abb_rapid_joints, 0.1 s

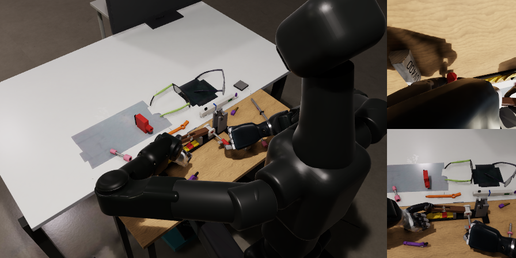R joints -41 -44 73 -27 -84 3 14, 355 -46 38, 47 24 -85, -8 97 23, 15, tips -30 89 169, -32 130 175, -33 99 117, -52 101 114, -69 103 109. L joints -64 50 -78 -19 -156 -8 56, 442 97 78, 57 -78 -25, -4 28 -96, 15, tips -7 92 172, -7 131 183, 6 98 122, 25 101 123, 44 103 122. Camera -267 552 1054, 55 -39 -74, -58 -81 0
T_ROB_R: MoveAbsJ [-40.7,-44.2,73.3,-26.9,-84.4,3.1,13.6], vmax, fine, tool0;
T_ROB_R: g_MoveTo 14.9;
T_ROB_R: Set_thumb [-30.5,89.2,168.8];
T_ROB_R: Set_index [-32.0,130.0,175.3];
T_ROB_R: Set_middle [-32.6,98.6,117.1];
T_ROB_R: Set_ring [-51.5,100.6,113.6];
T_ROB_R: Set_little [-69.4,102.9,108.6];
T_ROB_L: MoveAbsJ [-63.6,49.7,-78.3,-19.0,-156.3,-7.8,56.4], vmax, fine, tool0;
T_ROB_L: g_MoveTo 14.9;
T_ROB_L: Set_thumb [-7.2,91.8,171.9];
T_ROB_L: Set_index [-6.6,131.1,183.0];
T_ROB_L: Set_middle [6.2,98.1,122.3];
T_ROB_L: Set_ring [25.5,100.5,123.3];
T_ROB_L: Set_little [43.9,102.9,122.1];

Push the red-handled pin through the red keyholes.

T_ROB_R: MoveAbsJ [-41.3,-44.0,73.1,-25.9,-83.6,2.7,12.9], vmax, fine, tool0;
T_ROB_R: g_MoveTo 0.0;
T_ROB_L: g_MoveTo 0.0;
T_ROB_L: Set_thumb [-7.1,91.7,171.9];
T_ROB_L: Set_index [-6.6,130.6,182.9];
